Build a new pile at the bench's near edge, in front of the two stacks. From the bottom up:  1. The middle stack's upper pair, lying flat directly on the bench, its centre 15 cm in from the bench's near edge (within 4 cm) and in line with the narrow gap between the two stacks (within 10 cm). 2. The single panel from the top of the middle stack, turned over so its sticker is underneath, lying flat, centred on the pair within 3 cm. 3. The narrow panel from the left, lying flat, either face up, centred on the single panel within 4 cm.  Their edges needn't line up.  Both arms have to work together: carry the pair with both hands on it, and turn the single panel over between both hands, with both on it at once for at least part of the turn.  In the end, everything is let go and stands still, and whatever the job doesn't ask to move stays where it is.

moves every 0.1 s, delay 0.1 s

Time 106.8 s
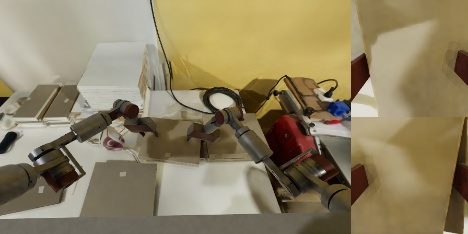C550 R525709382472594521595531491080e592637298 L461708392533594512593469481081e396620313 E500550

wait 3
R499501501
R497501501
R495501501 L502501500
R494501501 L503501499
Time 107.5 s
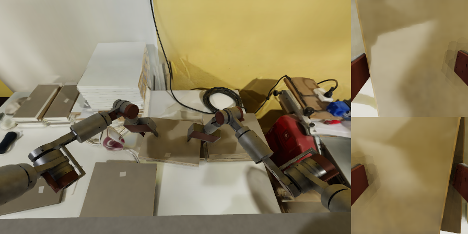C550 R526709381472594520595530491080e592637298 L461708392533594511593469481081e396620313 E500550

R494500501 L505500499
R493500501 L506500499
R493500501 L507500499
R493500501 L507500499
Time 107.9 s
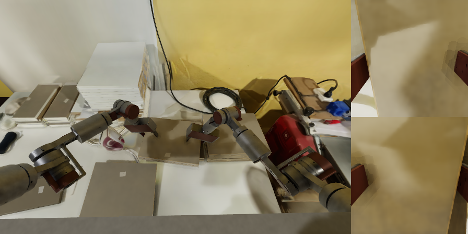C550 R524710382473594520595529490080e590637299 L461708392532594512594470482081e397620313 E500550

R493499501 L506499499
R493497500 L506498499
R500500500500500500500 L500500500
R500500500500500500500 L500500500
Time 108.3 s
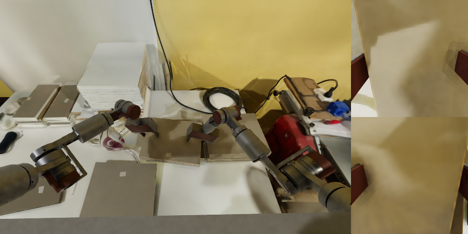C550 R526710383475595520596528490080e590636299 L462708391532594511594470482082e397620313 E500550

R505500503
hold
hold
hold
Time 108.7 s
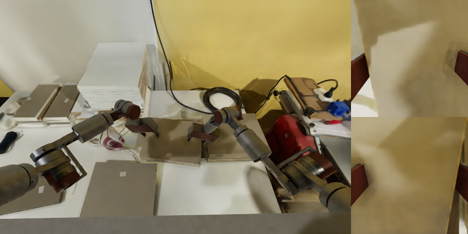C550 R527710383475595520595528489080e591636299 L462708391532594511594470482081e397620313 E500550

R500500499 L499500500
L497500501
R499499498500499501500 L495501501
R499498497 L492501502
R499497498501500502500 L492501502
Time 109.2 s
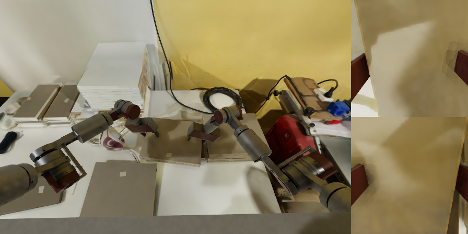C550 R527710383474595520595528490080e591636299 L462708391533594511593469481081e397620313 E500550

R499498498 L492501502
R500499497500499501500 L493501501
L494501501
L497501501
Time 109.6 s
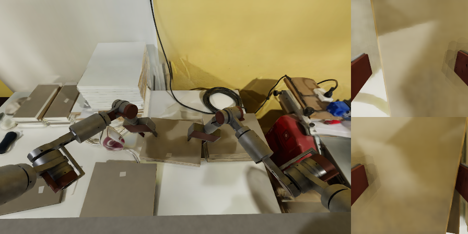C550 R526709382472594520595530491080e592637298 L460708392533594511593469482081e395620313 E500550

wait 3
R500500500
R499500500 L500500500500501501500
R498500500
R497500500
R497501501
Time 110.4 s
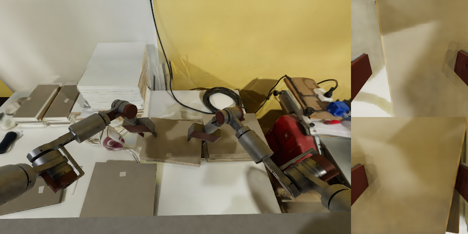C550 R526709382472594520595530491080e592637298 L459708392533594511593469481081e395620313 E500550

R497501501
R496500501
R496500501
R496500500
